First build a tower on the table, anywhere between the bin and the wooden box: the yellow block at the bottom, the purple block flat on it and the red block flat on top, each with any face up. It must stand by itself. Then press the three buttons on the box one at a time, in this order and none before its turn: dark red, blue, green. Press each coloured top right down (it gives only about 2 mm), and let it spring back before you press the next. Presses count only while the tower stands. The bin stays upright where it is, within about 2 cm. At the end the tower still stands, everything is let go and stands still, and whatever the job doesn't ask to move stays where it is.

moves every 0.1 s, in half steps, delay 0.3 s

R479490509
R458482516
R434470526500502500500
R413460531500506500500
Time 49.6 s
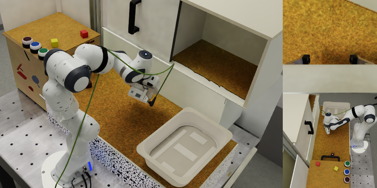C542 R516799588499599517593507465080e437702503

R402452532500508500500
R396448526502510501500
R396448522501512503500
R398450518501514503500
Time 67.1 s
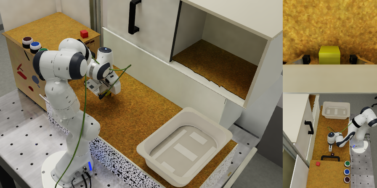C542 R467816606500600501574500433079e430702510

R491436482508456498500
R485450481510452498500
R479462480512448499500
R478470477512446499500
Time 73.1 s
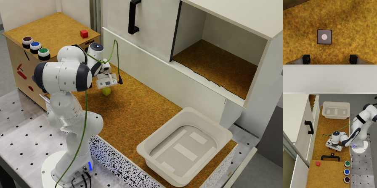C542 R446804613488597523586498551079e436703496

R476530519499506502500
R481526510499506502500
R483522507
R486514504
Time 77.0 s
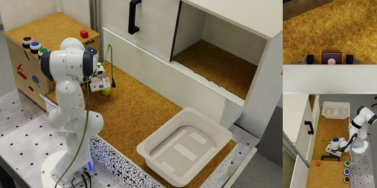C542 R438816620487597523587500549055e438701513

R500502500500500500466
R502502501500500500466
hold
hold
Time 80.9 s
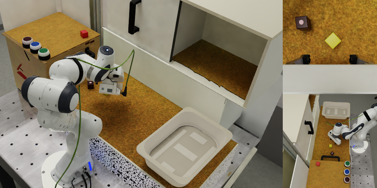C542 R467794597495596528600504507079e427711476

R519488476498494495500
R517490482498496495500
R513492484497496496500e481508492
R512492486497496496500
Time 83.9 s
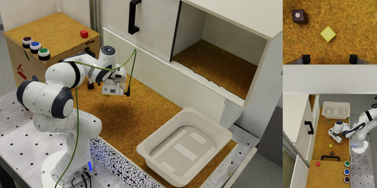C542 R470792593497596527600501509079e423714473

R427542581510496507500
R427542577510496507500
R428542575510496507500
R428542573511496506500
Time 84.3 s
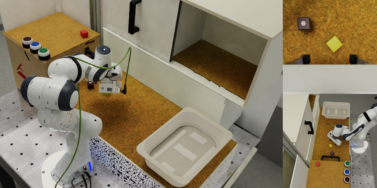C542 R462796602497595530599499514079e427710480

R428542573511496506500
R431546565509498505500
R442546558506500506500
R455540546504502505500
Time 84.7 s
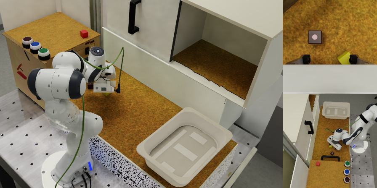C542 R452802610495594534598499518079e432705489

R467540537502504505500
R476536528502506505500
R481532524504506505500
R483528518504506505500
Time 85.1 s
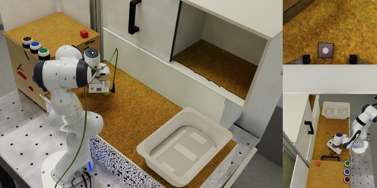C542 R446807616494593535598499521079e435703498

R485522515503504504500
R489520512
R494520511503504504500
R494522511505504503500
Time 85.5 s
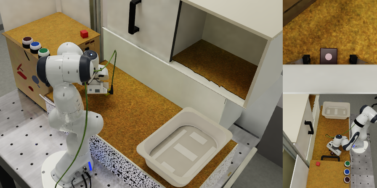C542 R444811618493593535598499520079e436702505

R495524509505504503500
R496520507
R499516506
R502510505
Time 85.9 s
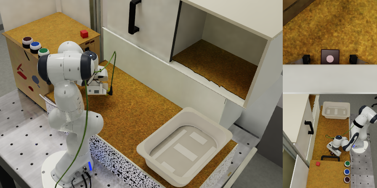C542 R443813619493593535598500519079e437702508

R502506505
R502504505
R502504505
R501504503
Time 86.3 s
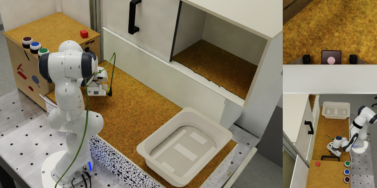C542 R442815619493593535598500519079e437702510

R501506503
hold
hold
hold
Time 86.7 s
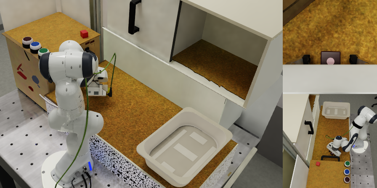C542 R442815619493593537598501518079e437701510

hold
hold
hold
hold
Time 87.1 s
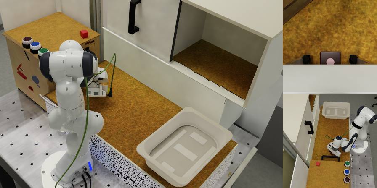C542 R443816619493593537598501518079e438701511

hold
R498498499500500500460
R499498497500500500460
R499498497500500500460
R499498497500500500460
R499498497500500500465
R499498497500500500466
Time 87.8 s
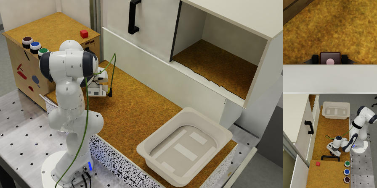C542 R443816620493593537598501518041e438701511

R499498497500500500466
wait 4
R505474496
R511448492
R528434485500512500490
R545428474498526499490
R551438468498542499490
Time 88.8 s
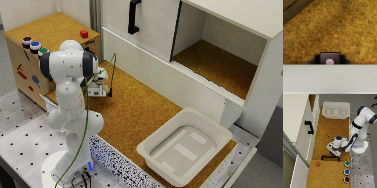C542 R442815620492593537598501518035e437702509

R549454467497550496490
R544468464497554496490
R542478463496556495490
R544482464496556495490
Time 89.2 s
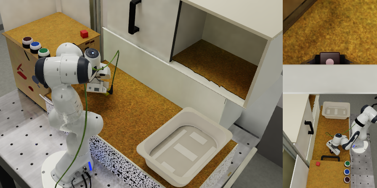C542 R447806619495592538600502506035e434702502

R546482465496556495490
R547480466498558495490
R547480466498558495490
R548480464497558494490
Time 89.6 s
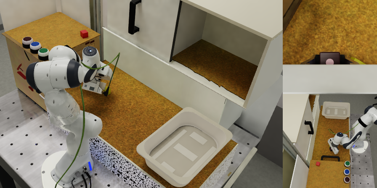C542 R453803616505593537598503479035e427704497

R548482464497558494490
R555486461497550494490
R556492462497540494490
R550496465497530494490
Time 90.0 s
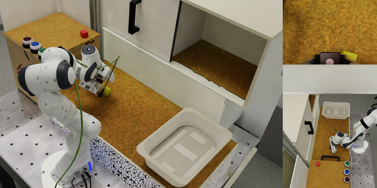C542 R459800613516593533586503449035e419706495

R538508470497520494490
R526516477497512494490
R519520481497508494490
R515520485498506495490
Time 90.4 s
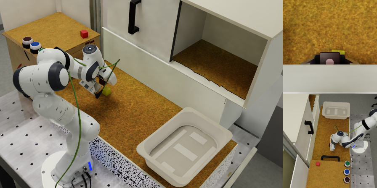C542 R465800610521593530578503437035e414708495

R515516490499504493490
R512518495499504493490e490500515
R511520497499504493490e492498519
R510524498500504496490
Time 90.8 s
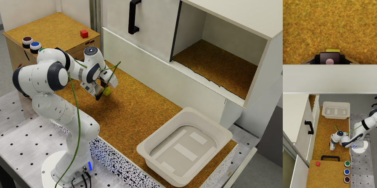C542 R466802607521593528576502435035e413708495

R507520499
R506516501
R505514503
R504512505
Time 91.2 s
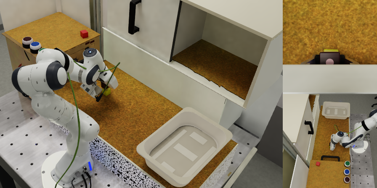C542 R467803607524593528576500435035e412708496

R504512505
R505512503
R504508502
R504504502
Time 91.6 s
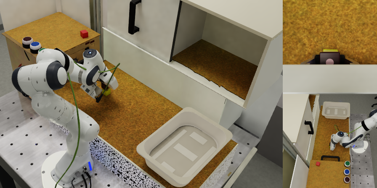C542 R467804607524593528576500435035e413708496

hold
hold
R499496502
R499496502
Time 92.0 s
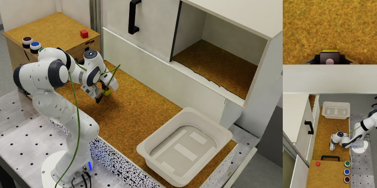C542 R468806607524593528575501434035e413707498

R500496500
R500496500
R500496500
R500496500
R500496500
hold
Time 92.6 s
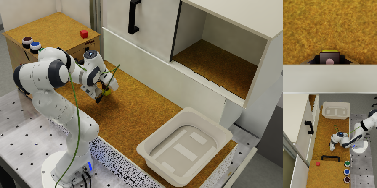C542 R468806607524593528575501434035e414707498

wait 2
R501504498
R502510496
R500516496
R500516496
R500516496
R502514496
R502514496
R501512498
R500510500
R499510497
R499510497
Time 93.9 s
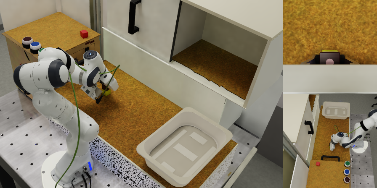C542 R468806607525593529575500434035e414707499

R500506500497500501540
R500500500497500501540
R502496501497500501538
R501488503499500502519
R500462504
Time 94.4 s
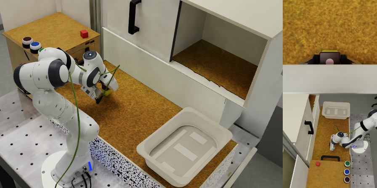C542 R468807607525593528575500434061e414707499

R499436506
R487400516
R475368525499500502500
R455356542496504503500
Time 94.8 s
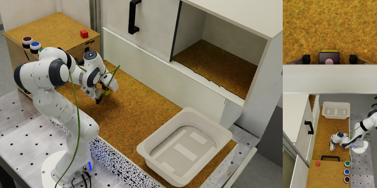C542 R468807607524593528575500434079e414707499

R438356553495508504500
R431378558494510508500
R430400560491510509500
R437420559488510510500
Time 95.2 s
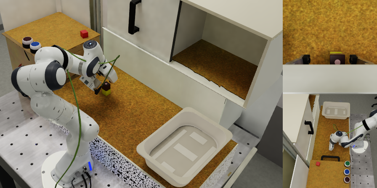C542 R465793612523594526574501433079e411708496

R440430561487508511500
R444438568488508514500
R445440570488508514500
R445440570487508516500
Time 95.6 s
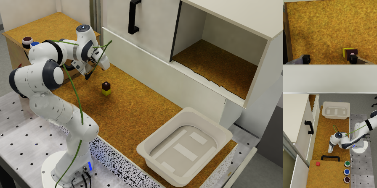C542 R454780621521595522570501428079e410709497

R443440569487506516500
R441440568487506516500
R441440568488506514500
R441440568488506514500
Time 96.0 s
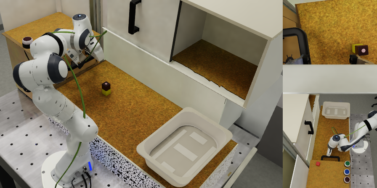C542 R446773630517597517566501425079e412707504

R439440567488506514500
R439442567487506516500
R439442567487506516500
R439444567487506516500
